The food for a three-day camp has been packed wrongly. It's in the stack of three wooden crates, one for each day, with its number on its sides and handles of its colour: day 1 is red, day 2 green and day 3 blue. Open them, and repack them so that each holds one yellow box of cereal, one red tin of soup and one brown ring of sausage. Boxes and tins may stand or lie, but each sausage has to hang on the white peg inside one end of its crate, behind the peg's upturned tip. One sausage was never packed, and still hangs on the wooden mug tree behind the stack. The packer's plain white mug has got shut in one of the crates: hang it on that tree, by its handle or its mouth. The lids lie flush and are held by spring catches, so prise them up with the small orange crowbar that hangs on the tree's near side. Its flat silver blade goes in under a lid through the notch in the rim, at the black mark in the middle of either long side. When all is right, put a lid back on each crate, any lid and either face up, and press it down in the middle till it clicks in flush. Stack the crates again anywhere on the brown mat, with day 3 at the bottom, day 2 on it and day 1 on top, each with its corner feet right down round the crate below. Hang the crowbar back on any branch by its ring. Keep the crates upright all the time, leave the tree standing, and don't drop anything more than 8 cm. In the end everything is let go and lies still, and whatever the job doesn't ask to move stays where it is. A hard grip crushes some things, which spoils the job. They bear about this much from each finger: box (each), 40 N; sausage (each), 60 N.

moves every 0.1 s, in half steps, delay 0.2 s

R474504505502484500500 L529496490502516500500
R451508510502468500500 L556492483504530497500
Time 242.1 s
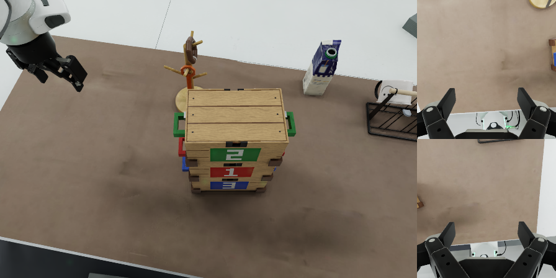C562 R622615316502600502596498472087e589582207 L408638355499600503596502472088e389582235

R406516520504442501500 L604486468505556495500
R370524525508422500500 L640478454509574492500
R344528526511408504500 L663472446510588490500
R333530522511400506500 L667466439510592488500
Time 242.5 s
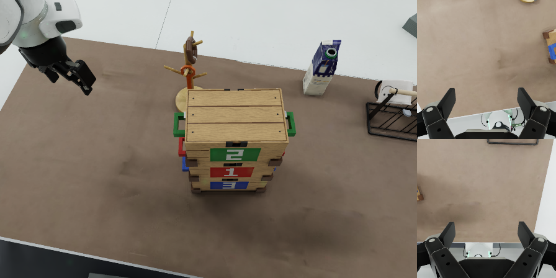C562 R615616319502600502599498489087e588582207 L416638353499600503590502456088e389582235

R334528514510398508500 L667466437510594488500
R338526513510398508500 L664466441508594486500
R338526515510398508500 L665466445507594484500
R338526517510398510500 L667468447505594483500
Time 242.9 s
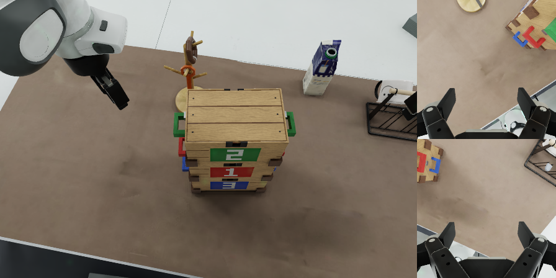C562 R591620325499600506593499538087e585582206 L442634344505600505560501420088e390582232

R337528520508398511500 L657486457501586485500
R338528524506398511500 L648504467499578486500
R339530529504398511500 L603528486498554488500
R338530536502398512500 L565546499498532490500
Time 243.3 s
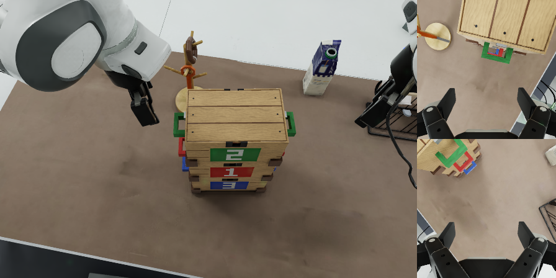C562 R570623327493600507566499575087e584582206 L462631335512599504522501403088e391583232

R359538538502412512500 L532534506498514492500
R379546538502426510500 L515520503499506494500
R422552529502452508500 L508506498501504494500
R455552519502474508500 L507498495501502494500
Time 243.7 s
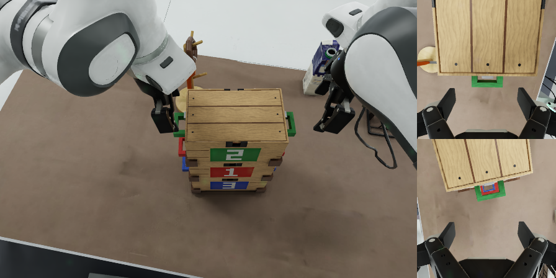C562 R545630330486599502517500599087e580583214 L474637334515599500501500400088e393583238

R478530510502488508500 L507498495501502494500
R486512501501494506500 L507498493501502494500
R491500496501496506500 L503498493
R491496494501496506500 L499500494
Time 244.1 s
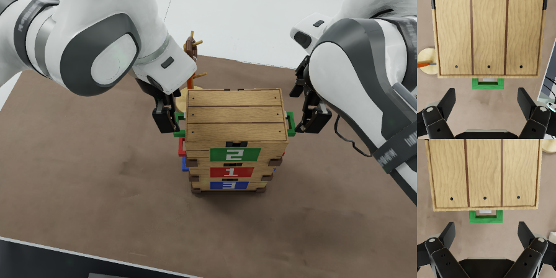C562 R538638334485599500503501600087e579585219 L475637334516599499500499400088e393583238

R491496494501496506500 L495500495
R491496494501496506500 L495498495
R493496495 L495498497
R497498494 L496498499
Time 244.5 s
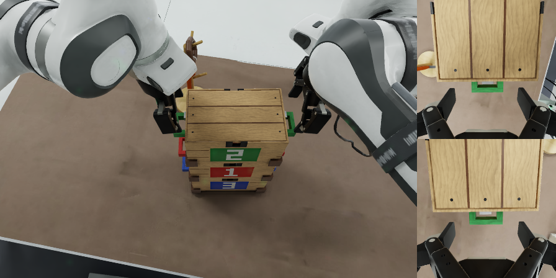C562 R538638334485599499501501600087e579585219 L476637334517598499499500400088e393583238

R501498494
R503500495
R503500495
R504500497
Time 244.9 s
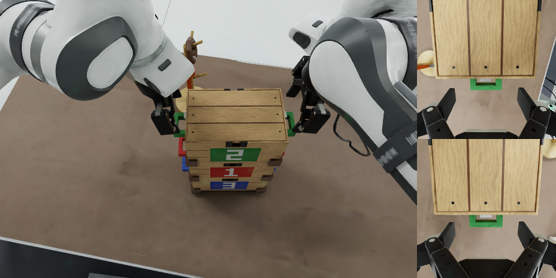C562 R537637334483599500500500600087e579585219 L475637333518598500499500400088e393583237

hold
hold
hold
hold
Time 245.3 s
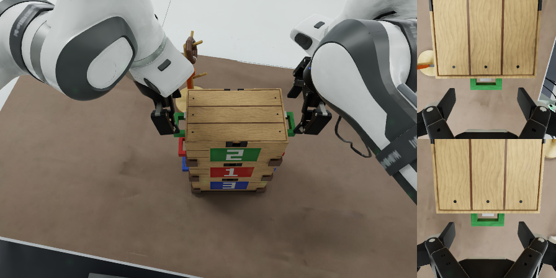C562 R537637333483599500500500600087e579584218 L475637333518598500499500400088e393583237

hold
R498518502 L502518502
R498534502 L502534502
R498552500 L502550502
R500560498 L502560500
R499556496 L502558498
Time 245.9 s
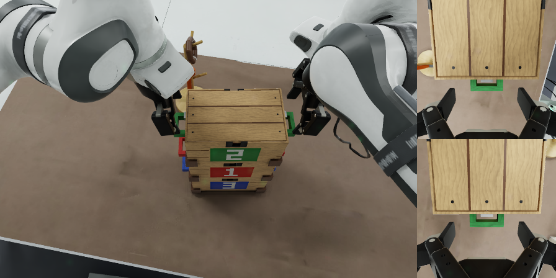C562 R537640334483598500501500600087e579584218 L475639334518598500499500400088e393583237

R499550496 L503554495
R499530494 L503534495
R499514494 L505518495
R497502494 L505506495
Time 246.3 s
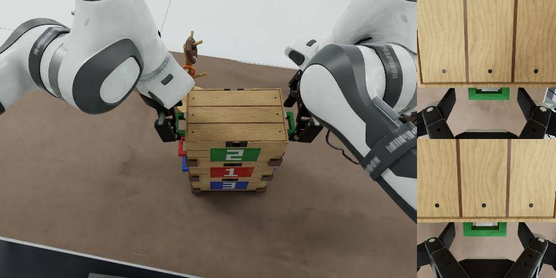C562 R538649334483599499501501600087e579584218 L475648334518598500500500400088e393583237

R497496494 L505500495
R497494496 L505498495
R497496496 L505498495
L505498495
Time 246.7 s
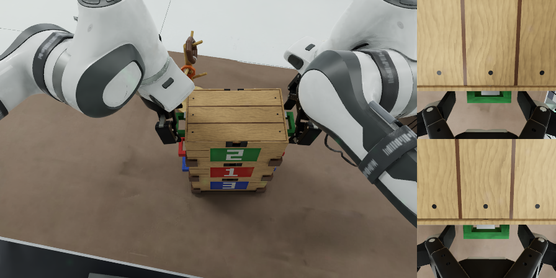C562 R538650334483599500501501600087e579584217 L474649334518598500500500400088e393583237

L503498495
L500498498
hold
hold
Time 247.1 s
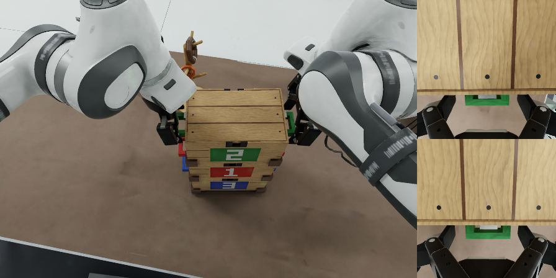C562 R537649333483599500500500600087e579584217 L475649334518598500499500400088e393583237

hold
R500500502500502500460 L498498500500498500460
R500500502500502500460 L498500500500498500460
R500500502500502500460 L498500500500498500460
R500500502500502500460 L498500500500498500460
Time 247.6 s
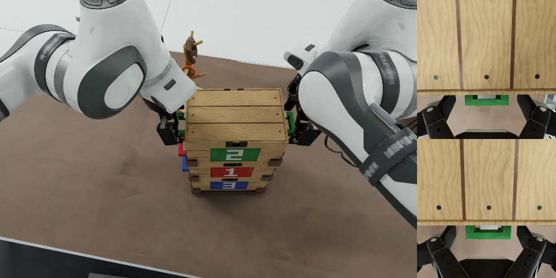C562 R537650333483599500500500600076e579584217 L475649334518598500499500400080e393583236

R500502500500500500460 L498500500500498500460
R500502500500500500460 L498500500500498500460
R500502500500500500460 L498500500500498500460
hold
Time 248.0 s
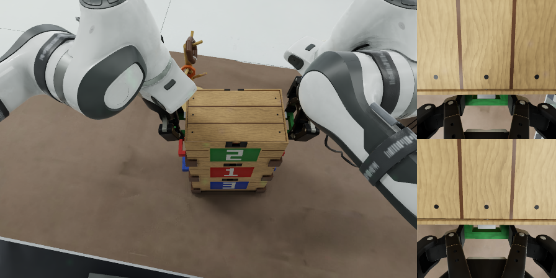C562 R537649334483598500501500600057e579584217 L475649334518598500499500400058e393583236

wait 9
R500486500 L498486500
R500472500 L498472500
R500456500 L498456500
R500440500 L500440500
R521436471 L518436468
R540438443500498500490 L539438437500496500490
R564448410500496498490 L562450402500494500490
R579460385500496500490 L577462375500494500490
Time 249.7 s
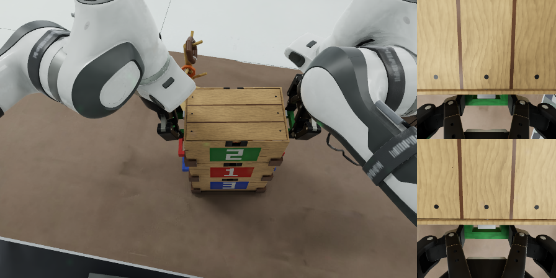C562 R537646332483598500499500600057e579584215 L475646332518598500500500400058e392583235

R585470369500496500490 L585472361500494500490
R585476361 L584480355
R581482362500498502490 L582484356500496500490
R582484366503498504490 L583488360502496500490
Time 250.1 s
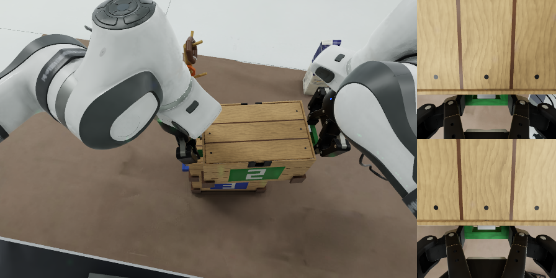C562 R548643319484599498495501600057e582581202 L486642315517599500505499400058e392583228

R585504383503496504490 L588510377
R592524398 L593532392502496498490
R592556431502498502490 L594564429
R592582462 L592590462
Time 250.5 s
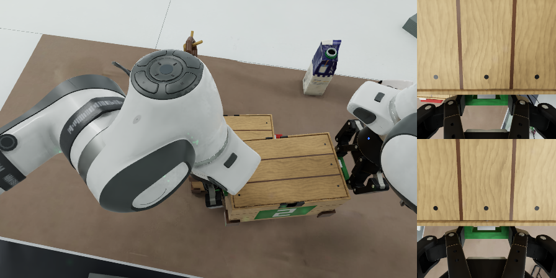C562 R560645301484599497491501600057e586582184 L498643294516599501509499400058e391583222

R591600488 L590606491502500498490
R593608504502500498490 L591614509
R594606514 L593614518
R595604518 L594614520
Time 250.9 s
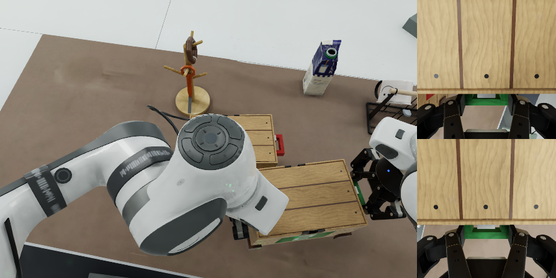C562 R571660294481598497489501599057e587583176 L509658286518598502512499401058e394584224

R596602522 L594614522500500502490
R596604524503498493490 L596616522
R590598523501498494490 L587610520
R583594520501498494490 L581604519
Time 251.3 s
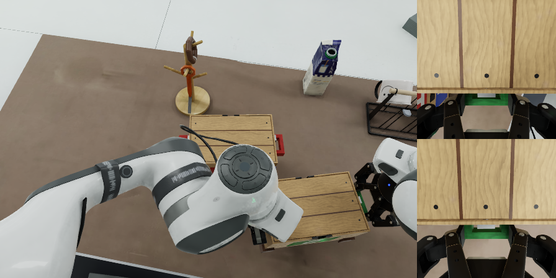C562 R581679294480598498489500599057e588583179 L520677286517598503512501401058e402584238

R565574520501498494490 L565586518
R551560521501498494490 L549570519
R537542521501498494490 L534554520
R527532523503496495490 L526542519
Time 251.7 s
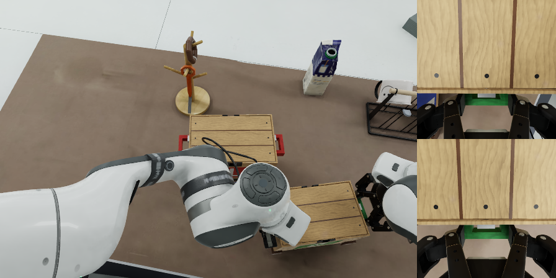C562 R589696294481598497489501599057e589581187 L528695287517598502512500401058e409588252

R523520524504496497490 L522528518
R521512522504496497490 L520518519
R519504523504496499490 L520510517
R519500523506496499490 L518506519
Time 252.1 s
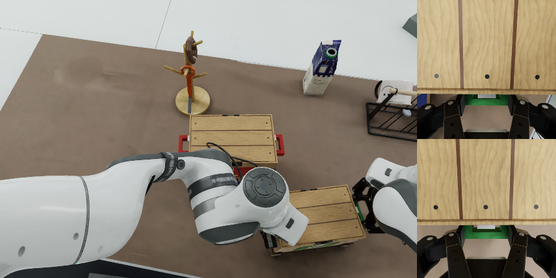C562 R591704294482598496489502599057e589581193 L529703287517599500513498401058e413591258

R516498521506496499490 L516504519
R516500521 L516506517
R516502519 L516508517
R516506519 L515510515
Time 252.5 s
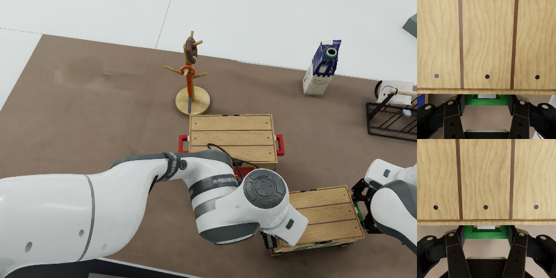C562 R591705295483598497489502599057e589581194 L530704287517599501513498401058e414592259

R516504517 L515510515
R516504517 L515510513
R516504517 L515508513
R516504517 L515508513
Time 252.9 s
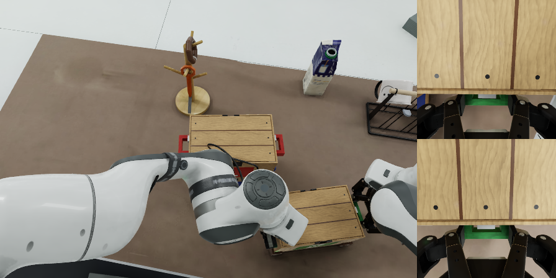C562 R592705295483598497489501599057e589581194 L530704287517599501513499401058e414592259

R514504518 L515508513
R513504516 L513508514
R513504516 L513508514
R513504516 L513506514
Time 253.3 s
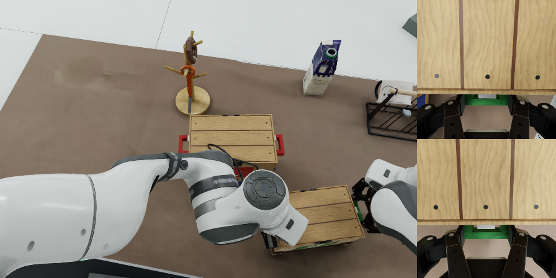C562 R592705295483598498489500599057e589581194 L530705287517598501513499401058e414592259

R511504514 L512504510
R509504513 L509504506
R504504511 L505504503
R502504510498494498490 L502504500
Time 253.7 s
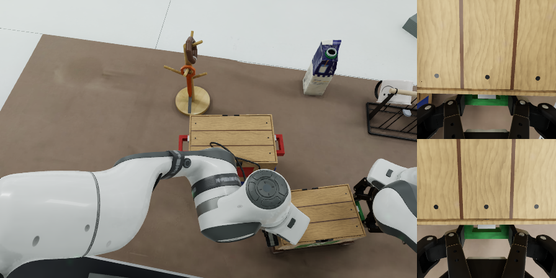C562 R593705296482598499490500600057e589581194 L531705289517598503513500401058e415593260

R502504510498494498490 L502504500
R502504510498494498490 L502504500
R502504510498494498490 L502504500
R502504510498494498490 L502504500
R502504508498494498490 L502504498
R502504508 L500504498
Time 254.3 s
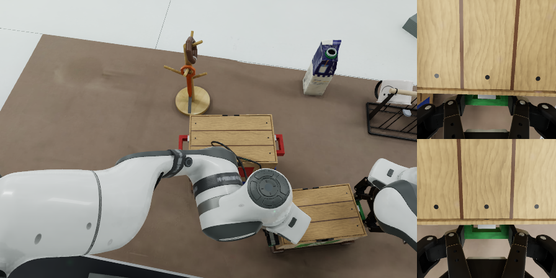C562 R593705296482598499490499600057e589581194 L532705289517599503513501401058e415593261

R499504506 L500504498
R498504502 L499504496
L499504496
R498504498 L497504496
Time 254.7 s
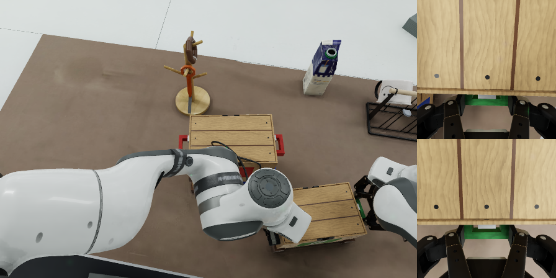C562 R594705297482598499489499599057e589581195 L532705290517598503514500401058e415593261

R498504498 L497504494
R498504498 L497504494
R498504498 L497504494
R498504498 L497504494
R498504498 L497504494
R497504496 L497504494
R497504496498498498527 L497504494498504500527
R497504496498498498527 L497504494498504500527
R497504496498498498527 L497504494498504500527
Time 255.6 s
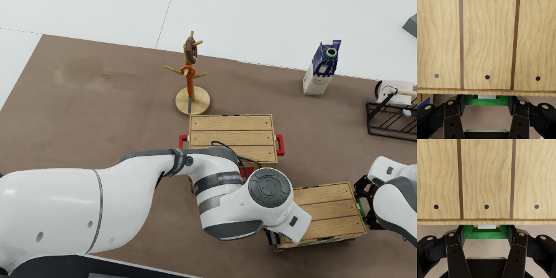C562 R594705297483598499488499599057e589581196 L532705290517598503514500401058e415593261

R498500498498500498518 L499504494498504500522
R498490502500504500505 L500496492500502500510
R501484504 L503488493
R500482502 L505484493
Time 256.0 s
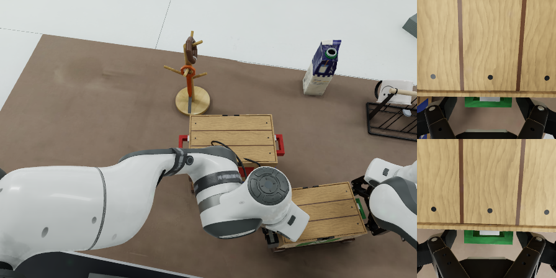C562 R593708297483598496486501599084e589581198 L531707290516599501513499401085e416594262

R499486496 L503484493
R498488492 L499488496
R498490490 L495492497
R498492490 L494494499
